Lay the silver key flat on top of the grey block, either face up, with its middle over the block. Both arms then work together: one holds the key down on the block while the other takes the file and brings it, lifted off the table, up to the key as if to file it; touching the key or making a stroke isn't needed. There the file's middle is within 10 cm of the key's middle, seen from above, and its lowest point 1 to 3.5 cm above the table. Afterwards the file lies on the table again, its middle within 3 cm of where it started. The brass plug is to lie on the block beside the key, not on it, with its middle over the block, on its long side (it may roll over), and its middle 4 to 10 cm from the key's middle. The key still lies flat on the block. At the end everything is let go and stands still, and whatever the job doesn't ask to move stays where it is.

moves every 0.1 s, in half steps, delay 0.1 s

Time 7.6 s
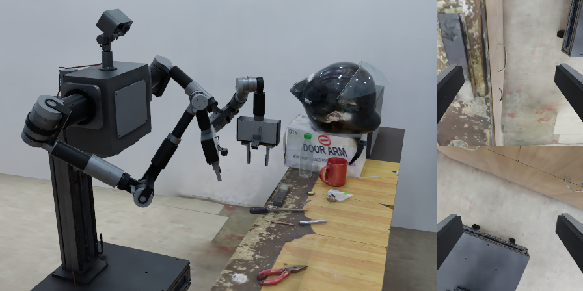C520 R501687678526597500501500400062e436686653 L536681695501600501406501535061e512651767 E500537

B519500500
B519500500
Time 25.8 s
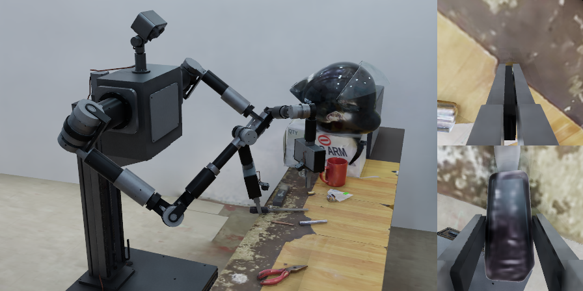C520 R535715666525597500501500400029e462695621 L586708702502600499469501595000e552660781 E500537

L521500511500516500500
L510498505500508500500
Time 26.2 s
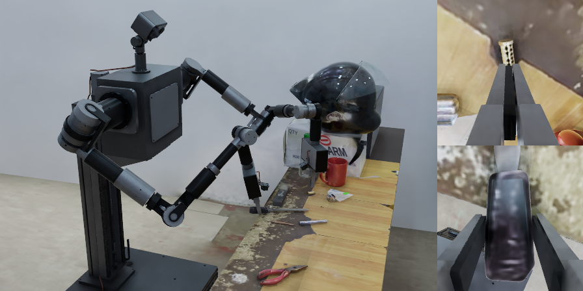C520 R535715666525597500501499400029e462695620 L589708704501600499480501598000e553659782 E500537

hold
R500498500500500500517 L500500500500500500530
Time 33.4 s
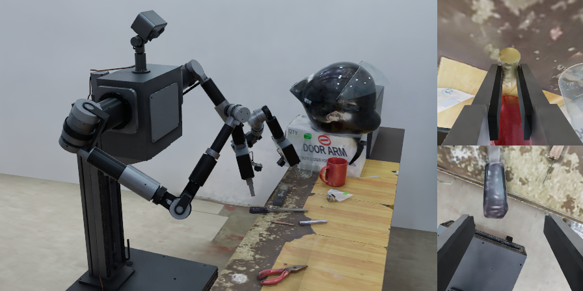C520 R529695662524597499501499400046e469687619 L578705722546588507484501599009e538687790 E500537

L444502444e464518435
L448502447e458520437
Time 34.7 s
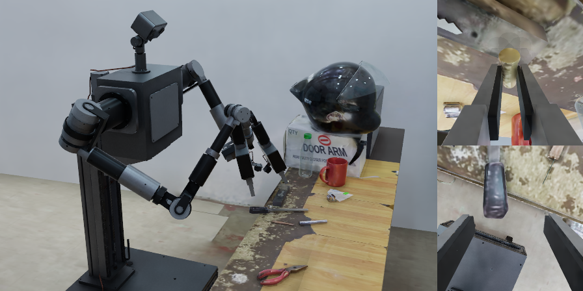C520 R529695662524597499501499400046e469687619 L564706708546588506485501599009e529692775 E500537

L497518497e479516495
L497512499e478516493
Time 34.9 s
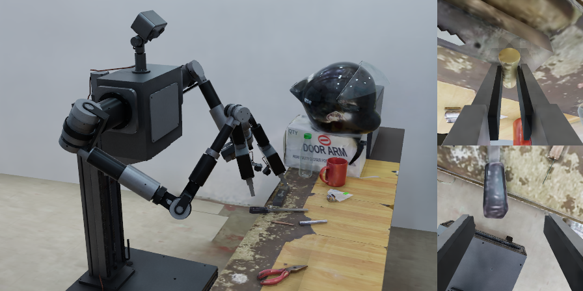C520 R529695662524597499501499400046e469687619 L564708708546588506485501599009e528693775 E500537

L497512499
L500506500
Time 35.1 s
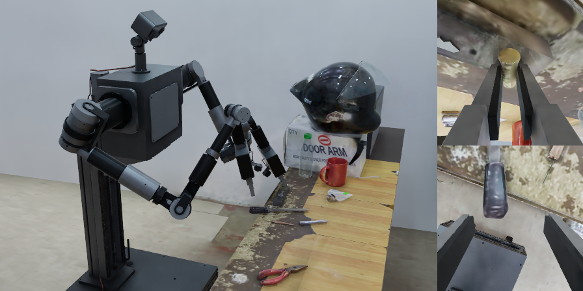C520 R529695662524597499501499400046e469687619 L564709708546588506484501599009e526694775 E500537

hold
hold
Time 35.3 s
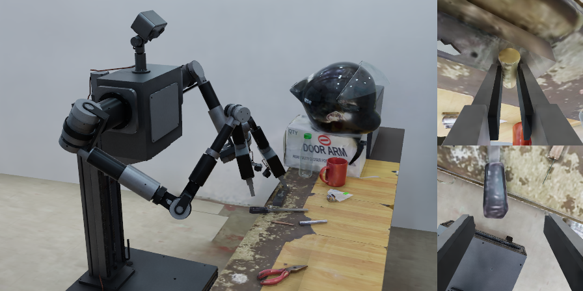C520 R529695662524597499501499400046e469687619 L564710708546588506484501599009e525694775 E500537

hold
L500498500500500500520
L500496500500500500520
L496486500500500500507
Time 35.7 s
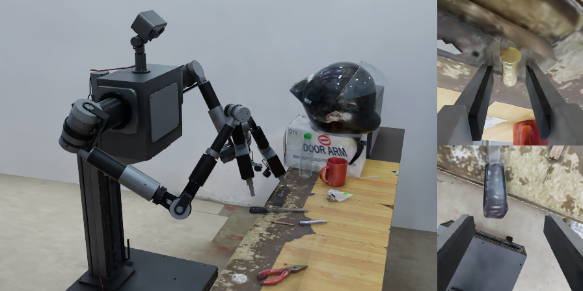C520 R529695662524597499501499400046e469687619 L564710708546588506484501599025e525694775 E500537

L491478499
L481454495e492492467
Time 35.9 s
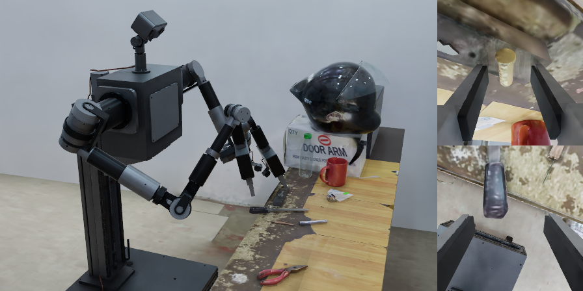C520 R529695662524597499501499400046e469687619 L563709708546589507484501599028e525694774 E500537

L471434492e493482453
L466426490
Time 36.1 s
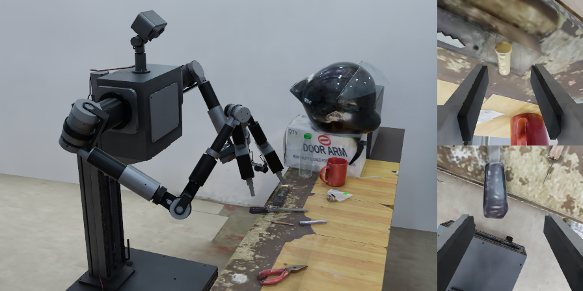C520 R529695662524597499501499400046e469687619 L561703708546589507484500599028e525693771 E500537

L467422491
L476442492
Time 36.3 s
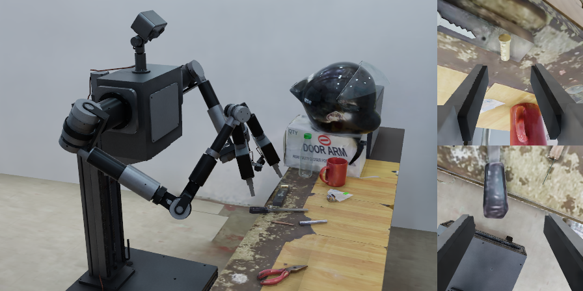C520 R529695662524597499501499400046e469687619 L557696708546589507484500599028e524691766 E500537

L486464492
L494484496
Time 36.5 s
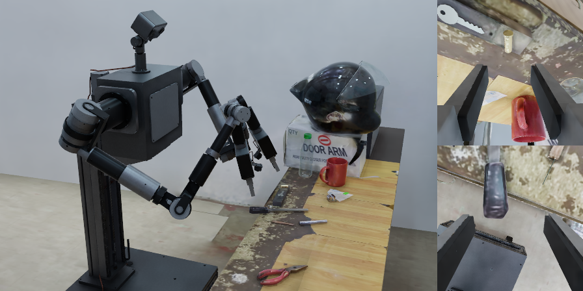C520 R529695662524597499501499400046e469687619 L555690707546589507484501599028e525688762 E500537

L499494498
hold
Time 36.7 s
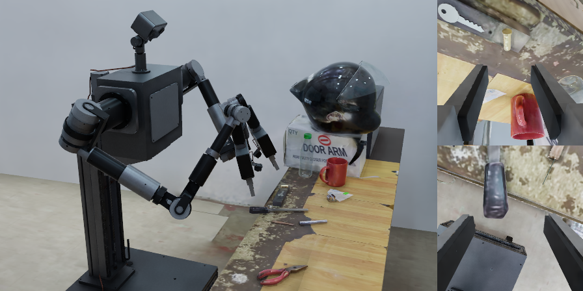C520 R529695662524597499501499400046e469687619 L554689707546589507484501599028e525688762 E500537

hold
hold
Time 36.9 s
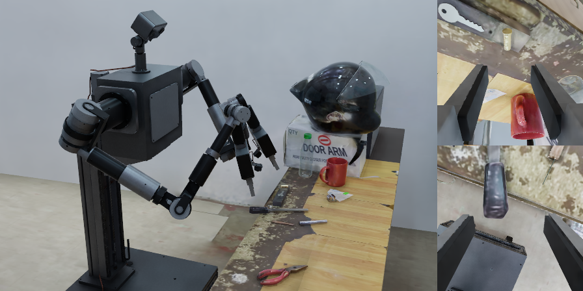C520 R529695662524597499501499400046e469687619 L555689707546589507484501599028e525688762 E500537

hold
hold
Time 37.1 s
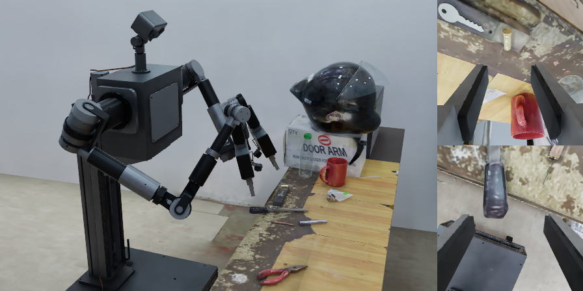C520 R529695662524597499501499400046e469687619 L555689707546589507484501599028e525688762 E500537

hold
hold
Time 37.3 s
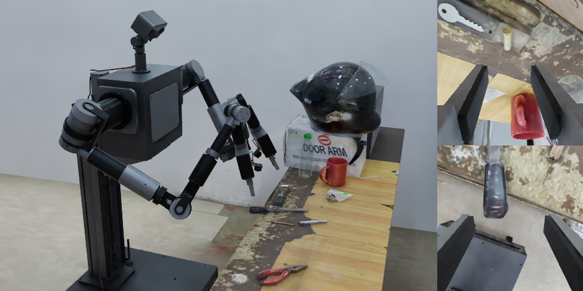C520 R529695662524597499501499400046e469687619 L555689707546589507484501599028e525688762 E500537

hold
hold
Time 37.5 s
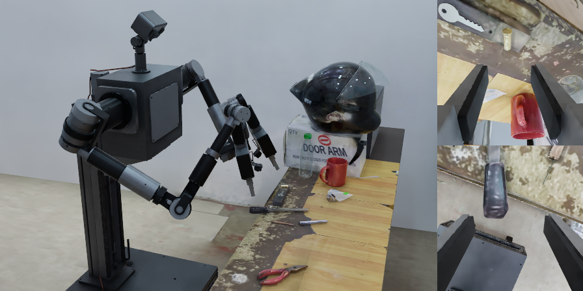C520 R529695662524597499501499400046e469687619 L555689707546589507484501599028e525687762 E500537

hold
hold
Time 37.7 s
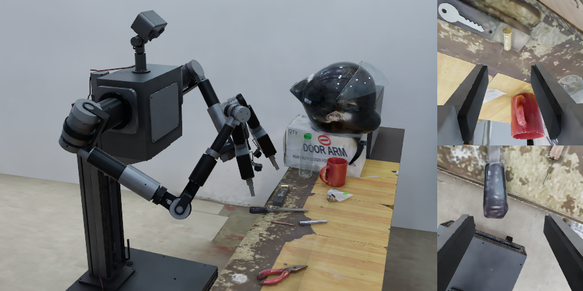C520 R529695662524597499501499400046e469687619 L555689707546589507484501599028e525687762 E500537

hold
hold
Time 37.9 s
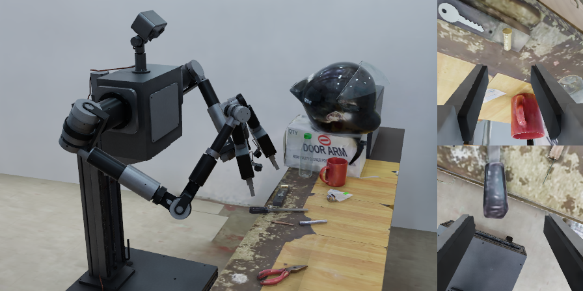C520 R529695662524597499501499400046e469687619 L555689707546589507484501599028e525687762 E500537

done
